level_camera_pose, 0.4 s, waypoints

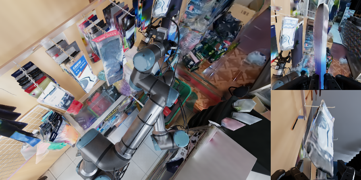R 188 889 996, 46 -68 57, 73 -9 -68, 79. L 181 581 496, 51 49 71, 86 -18 -49, 7. Camera 1252, 0 94 35, 100 0 0
R547722499546432557573491432079 L545645374551549571586482451007

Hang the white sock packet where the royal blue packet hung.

R553717502546432557573492432060 L545645374550549571586482452000
